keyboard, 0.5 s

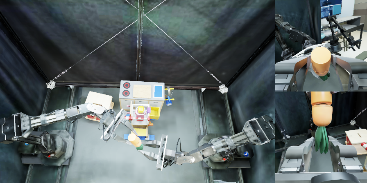R 35 919 170, -97 15 21, 23 14 96, 25. L -2 834 191, 82 11 -57, -57 11 -81, 35. Camera 1245, 2 90 44, 100 -2 0

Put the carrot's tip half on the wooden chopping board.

R> d5 f12 s4 x25 L> a5 r12 w3 x35
